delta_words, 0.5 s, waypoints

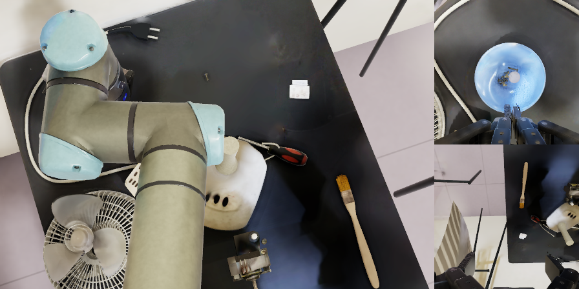R 333 538 30, -12 88 46, -96 1 -27, 88. L -170 892 251, 1 100 -1, 35 1 94, 5. Camera 968, 0 98 22, 100 0 0

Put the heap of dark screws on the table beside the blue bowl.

L right 35 down 2 away 30 tipnear 1 ccw 57 tipleft 1 close 5
